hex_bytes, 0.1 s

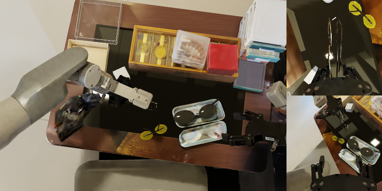R 223 935 107, -79 58 20, 52 45 73, 69. L -47 1100 219, 40 91 -4, -39 13 -91, 24. Camera 1157, 0 98 19, 100 0 0

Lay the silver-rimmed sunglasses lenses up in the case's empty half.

8587D88AB8207897BA01C85A7F17749227A28D0BF5
